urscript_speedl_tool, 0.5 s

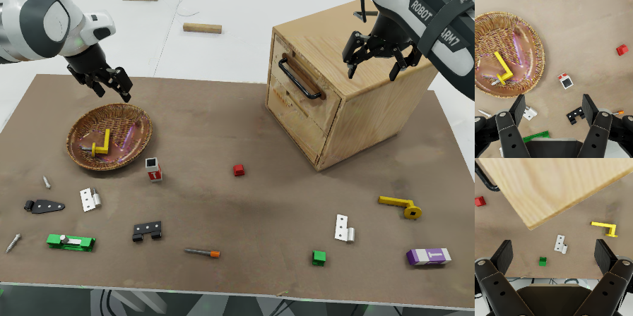R 293 475 549, -3 100 2, 100 3 -6, 88. L -308 562 581, 14 99 9, 93 -10 -35, 76. Camera 862, 0 82 57, 100 0 0

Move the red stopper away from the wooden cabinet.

speedl(in_tool([0.000, 0.000, 0.000, 0.00, 0.00, 0.00]), a=5) # right
rq_move(0) # right
speedl(in_tool([0.007, 0.075, 0.091, -0.17, 0.09, 0.31]), a=5) # left
rq_move(52) # left
